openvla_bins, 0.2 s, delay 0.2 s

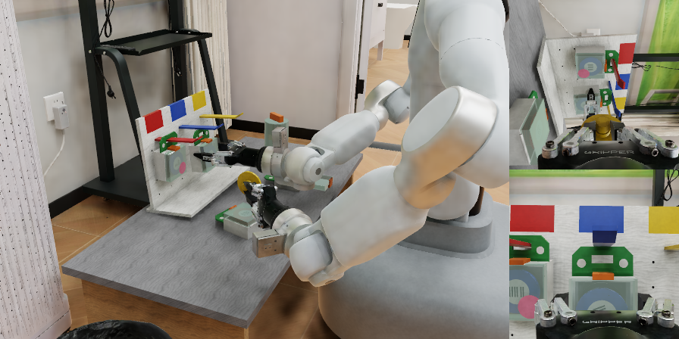R -141 -56 1391, -91 -16 38, 42 -36 83, 76. L -19 40 1114, -44 -35 83, 0 -92 -39, 19. Camera 877, 0 -92 -38

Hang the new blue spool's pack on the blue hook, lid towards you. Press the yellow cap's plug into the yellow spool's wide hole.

128 128 128 128 128 128 155 128 128 128 128 128 128 14
